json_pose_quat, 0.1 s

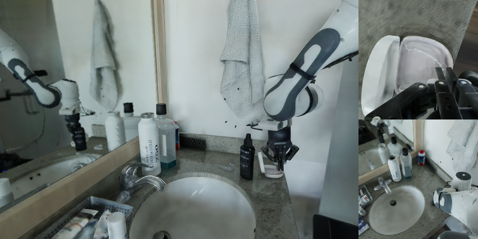R 315 -315 31, -10 -3 -99, -90 -43 11, 8. Camera 264 448 402, 54 -81 -25, -84 -55 -3
{"arm": {"position": [0.315, -0.315, 0.031], "rotation": [0.040, 0.846, -0.531, -0.037], "gripper": 0.008}}

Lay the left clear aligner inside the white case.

{"arm": {"position": [0.316, -0.315, 0.031], "gripper": 0.003}}
